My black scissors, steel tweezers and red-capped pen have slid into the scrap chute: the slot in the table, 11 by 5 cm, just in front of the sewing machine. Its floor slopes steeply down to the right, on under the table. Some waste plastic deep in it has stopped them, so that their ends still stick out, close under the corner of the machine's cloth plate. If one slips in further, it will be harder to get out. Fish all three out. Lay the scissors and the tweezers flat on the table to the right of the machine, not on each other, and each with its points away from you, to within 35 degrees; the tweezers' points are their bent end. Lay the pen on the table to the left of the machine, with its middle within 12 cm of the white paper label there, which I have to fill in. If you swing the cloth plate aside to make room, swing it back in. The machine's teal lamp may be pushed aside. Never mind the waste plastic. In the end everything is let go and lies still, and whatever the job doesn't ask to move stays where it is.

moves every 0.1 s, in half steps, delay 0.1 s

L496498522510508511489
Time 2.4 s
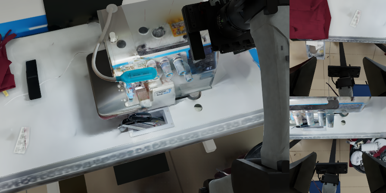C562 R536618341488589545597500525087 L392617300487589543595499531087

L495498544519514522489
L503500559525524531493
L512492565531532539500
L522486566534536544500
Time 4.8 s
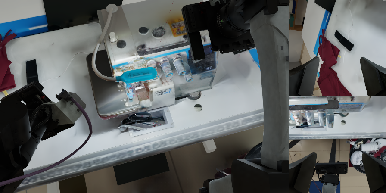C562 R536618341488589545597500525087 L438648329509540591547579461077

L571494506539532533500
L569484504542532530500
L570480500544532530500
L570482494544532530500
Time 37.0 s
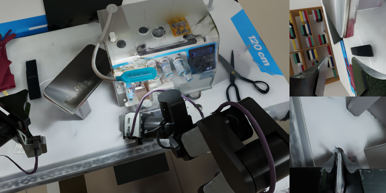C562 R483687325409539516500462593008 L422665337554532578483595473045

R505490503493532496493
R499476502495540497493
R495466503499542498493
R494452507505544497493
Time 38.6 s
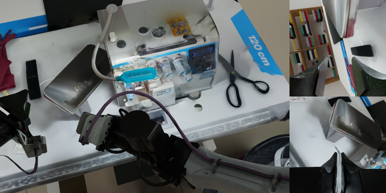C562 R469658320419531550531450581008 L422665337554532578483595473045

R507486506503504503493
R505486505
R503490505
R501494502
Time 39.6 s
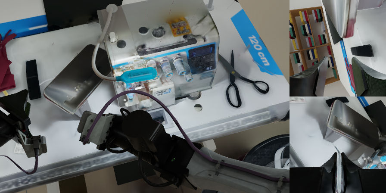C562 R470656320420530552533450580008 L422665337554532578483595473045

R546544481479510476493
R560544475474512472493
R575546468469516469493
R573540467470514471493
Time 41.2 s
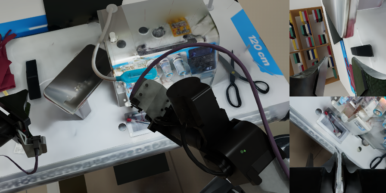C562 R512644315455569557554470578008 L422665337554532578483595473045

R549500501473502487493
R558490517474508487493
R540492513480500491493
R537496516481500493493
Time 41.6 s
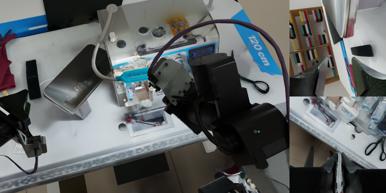C562 R523638320466575557563473573008 L422665337554532578483595473045

R542502521481502495493
R552500537481508495493
R536504528483502495493
R536508528484502498493
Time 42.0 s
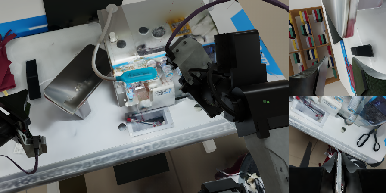C562 R531635326473578557568474568008 L422665337554532578483595473045

R542512530484504498493
R556506540484510498493
R539508533485506500493
R539516533483504502493
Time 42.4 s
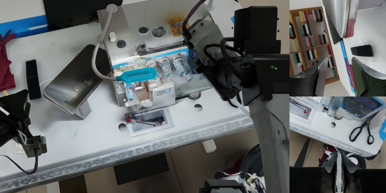C562 R541633334482581556574474562008 L422665337554532578483595473045

R545522533483506502493
R557522542483510502493
R543524532484506504493
R543528534484504504493
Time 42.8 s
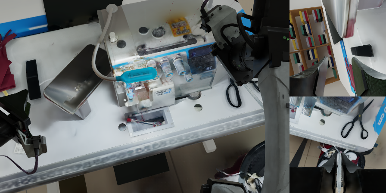C562 R550634340488584554579475556008 L422665337554532578483595473045

R546528539486506505493
R553532549484508506493
R541534540486506507493
R541538542488504505493
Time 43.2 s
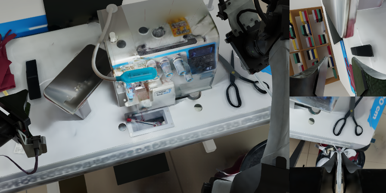C562 R559636347492586550583478551008 L422665337554532578483595473045

R544540545488504505493
R555542558491508504493
R546540552491506504493
R545548549491506502493
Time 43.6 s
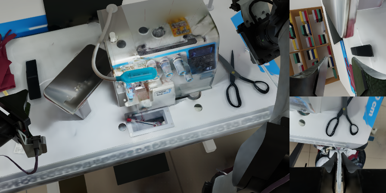C562 R568640355495588547587481546008 L422665337554532578483595473045

R548548552491506502493
R559556559489508501493
R551554549489508501493
R548562546489508501493
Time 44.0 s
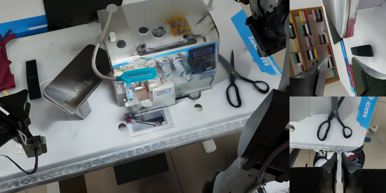C562 R575643362497589545589482543008 L422665337554532578483595473045

R545564547489508501493
R554570556489512501493
R546568545489510501493
R541574542489512503493
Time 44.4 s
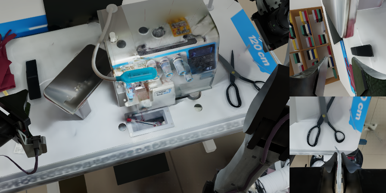C562 R583651371500591542590482539008 L422665337554532578483595473045

R541576542489512503493
R546582552489514503493
R539580539489512503493
R537588532486512505493 L504500499
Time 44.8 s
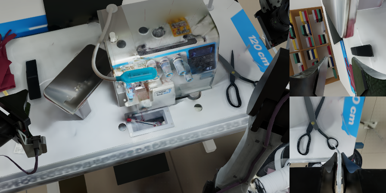C562 R588657378502591541592482536008 L422665337554532578483595473045

R535590532486512505493 L509500498500502500500
R539596541489512503493 L513500499500504500500
R532590529486510505493 L511500499
R529598524486510505493 L506510493493496502476
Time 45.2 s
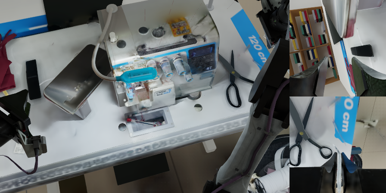C562 R594665385504592538593482532008 L422665337554532578483595473045

R528600526488508505493 L503520488488488505476
R531608531488508505493 L499532481481480508485
R525600523488508505493 L497530479482480506500
R519608515490506506493 L497534466475474508500
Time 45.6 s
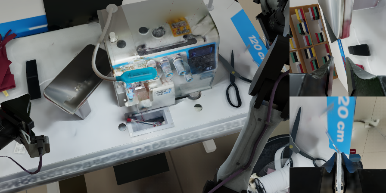C562 R598675391505593537594483530008 L422667337550536579481593469022

R513614507490504506493 L498538454470466511500
R511600507493504504493 L502536455473470509500
R504606493490504506493 L505540441470466513500
R497604481488502507493 L504546431465460516500
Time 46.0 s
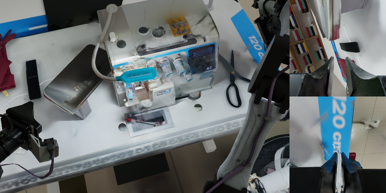C562 R600683395506593537594482528008 L424670332539546580480589458022

R492600467483502510493 L525542422463456521500
R488596460480502511493 L533536422464454526500
R489584462481502509493 L517532436470456521500
R489580464481502509514 L512530445472458521500
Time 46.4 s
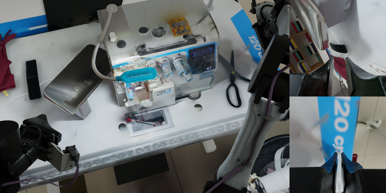C562 R600688394506593536594483528008 L434674323526560576476580445022

R490572468483502508511 L519514459475460522500
R491568471483502508509 L545498471481466524500
R492570469483502508500 L536494481487472519500
R492558475485502509500 L530504481486472521500
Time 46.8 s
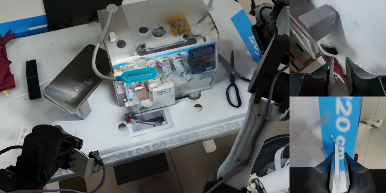C562 R600690393505593535594484529018 L444676318513570570474570434022

R496540482490502506500 L531506483484474521500
R502510494497502503500 L555504488486478523500
R503504497 L542500490489480520500
R503496495 L538502489490480522500
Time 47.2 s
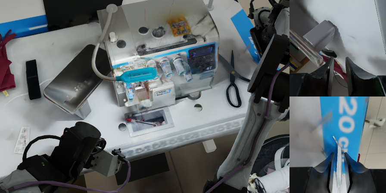C562 R599692393505594533595485529018 L455677317504576565472563427022

R503488495 L540504490489480524500
R502482494 L556506492489484526500
R498484493 L542504490490486522500
R494482484497502503515 L536504495492488521500
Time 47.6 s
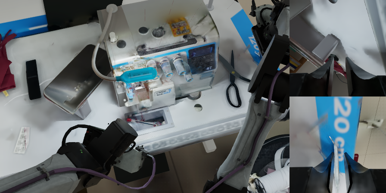C562 R601690394506593535595484528018 L467678318496580561471557423022

R490482475495504503515 L537504500495490519500
R490476468495506503510 L554508506497494518500
R491466471497506503500 L543508501498494516500
R493428488509504498500 L539512508498494516500
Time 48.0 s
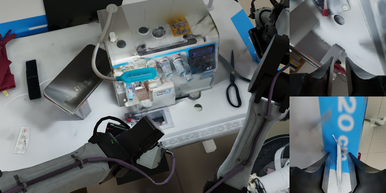C562 R599692392504594533595486527032 L478679321492581558470554421022

R493406494516504494500 L536514514497492518500
R494392500520504493500 L539518518497494518500
R497392512525504490500 L532518513498494516500
R497408518523502492500 L516514502498496516500
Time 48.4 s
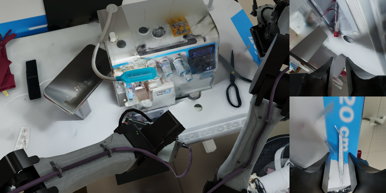C562 R599685390506593536596484525032 L488682325491581557470553421022

R494432509516500494500 L505512503500494516500
R494446500511500497500 L498514506500496516500
R493452496509500496500 L497516505500496515500
R493448496509500496500 L493514504500496515500
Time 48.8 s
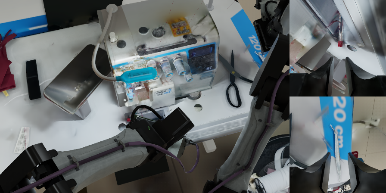C562 R599680390508591540596482523032 L492685328489582557469551420022

R494444498511500497500 L493512504500496515500
R496442499511500497500 L494510507501496513500
R494444498511500497500 L492510508500496515500
R494448498509500496500 L488510507500496515500
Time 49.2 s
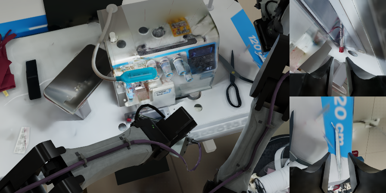C562 R598678390508591541595481523032 L494686329489582557469551420022

R494452500509500496500 L485508502500496515500
R496454501509500496500 L482506499500496515500
R496456501509500496500 L480502497500496515500
R495456503509500496500 L480502497500496515500
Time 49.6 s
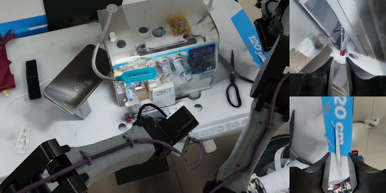C562 R598678389508591541595481523032 L495687330489582557469551420022

R495456503509500496500 L480502497500496515500
R495454505509500496500 L480502497500496515500
R497458503509500496500 L482504497499496512500
R499472504505500497500 L486502496500498508500
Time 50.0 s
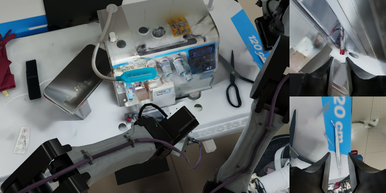C562 R598674389509590543595480522032 L494687330486581557468550420022

R499492502 L492500498
R498510499
R498512499
R498512499
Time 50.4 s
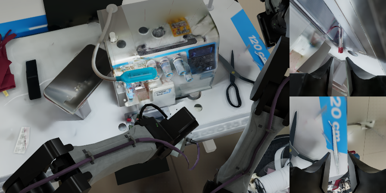C562 R598670390511589545595478521032 L492687330483581556467549420022

R498512499
R498512499
R498512499
R498510499
R498510499
R498510499
R498510499 L490512506
R498510499 L480522511496500499500
R498508499 L479526511
L479526517
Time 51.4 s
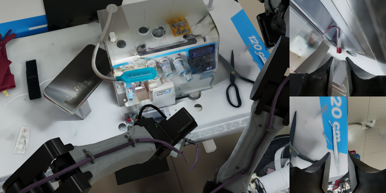C562 R598672390510589545595478521032 L491688330482581556467549419022

L485526517
L493524511496506499500
L506520508497508497500
L514516508497508495500
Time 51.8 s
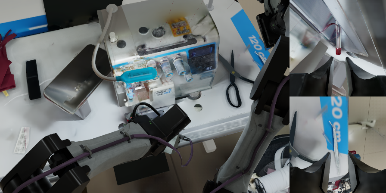C562 R598672390510589544595478522032 L488690332481581556468549419022

L519514507499508496500
L511520507497506497500
L506522510497506497500
L506520508497506497500
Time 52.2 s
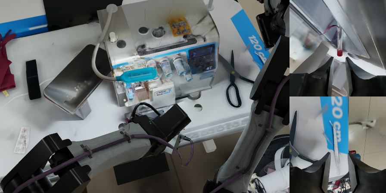C562 R598672390510589544595478522032 L488690332482580556467549419022

L504518507497504497500
L505516505497504497500
L503516505497504497500
L503516505497504497500
L503516505497504497500
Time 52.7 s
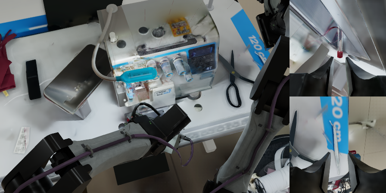C562 R598672390510589544595478522032 L488691333482580557467549419022

L503516503
L502514501
L501508498
L501504498
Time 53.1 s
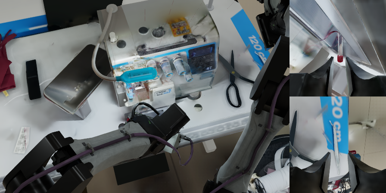C562 R598672390510589544595478522032 L489693333484581556466549419022

hold
hold
L499500498500500500479
L499500498500500500479
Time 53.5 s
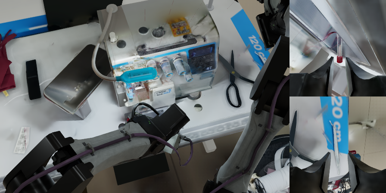C562 R598672390510589544595478522032 L489693333484581556466549419016

L500498500500500500491
L498496499500500500493
L498496499500500500493
L498498499499500502493
L498496499
L500496500
L502488501501500498493
L503478503503500497493
L493468496
L481458487501500498493
L465442476499494496493
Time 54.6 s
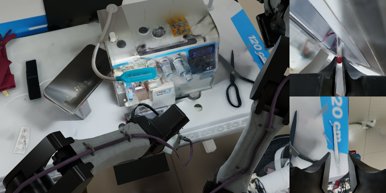C562 R598672390510589544595478522032 L489693333485581556466549420009

L451430466497490495493
L438416455497478487493
L429408446500466477492
L431410449502460469492
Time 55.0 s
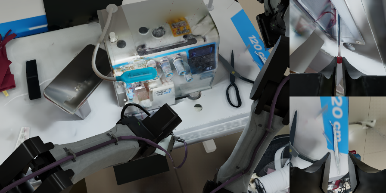C562 R598672390510589544595478522032 L481685328484583554473549417009

L438414455505456464492
L444428462506456462492
L446438463504456462492
L450452468502462468492
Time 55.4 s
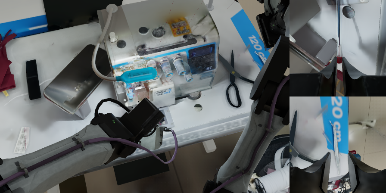C562 R598672390510589544595478522032 L472676323486584552495552415009

L459462475503468474492
L468470479503476480492
L476474481502480484492
L483474485502486486492
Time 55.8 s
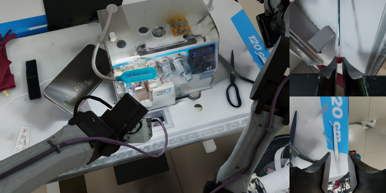C562 R598672390510589544595478522032 L466673320487586550512552415009

L483464493506488487492
L478456496509490488492
L482458497509492490492
L489462495508494492492
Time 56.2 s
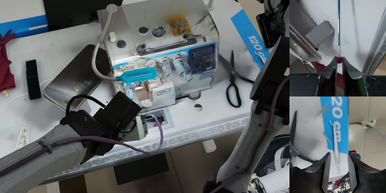C562 R598672390510589544595478522032 L463672319487586550517551416009

L497470495506496493492
L499476496506496493492
L499476496506496493492
L499476496506496493492
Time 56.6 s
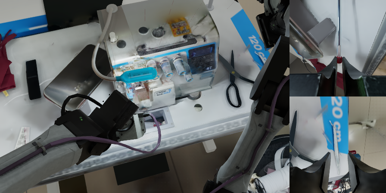C562 R598672390510589544595478522032 L462670319487586550518552416009

L501476498505498495492
L501484498
L501494498
hold
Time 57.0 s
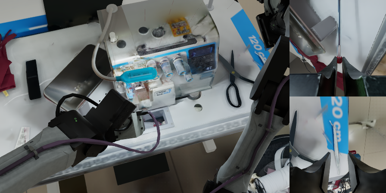C562 R598672390510589544595478522032 L462667319489585552521553418009

hold
hold
hold
L490506489501490490492
L480514474499480481492
